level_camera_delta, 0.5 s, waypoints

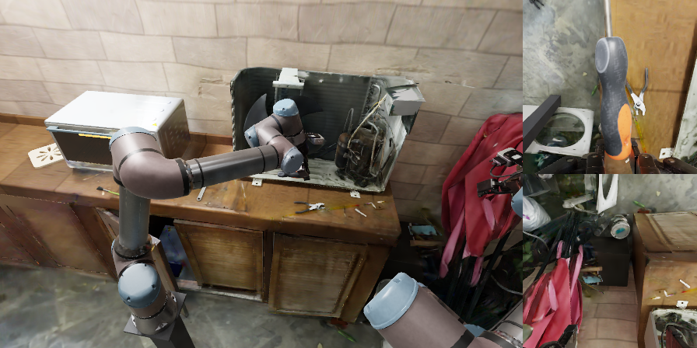R 692 647 592, 11 87 48, -98 2 18, 88. L 177 794 832, 33 94 -5, 13 0 99, 28. Camera 1069, 0 69 73, 100 0 0

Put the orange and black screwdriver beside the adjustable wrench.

L472479503500500500473
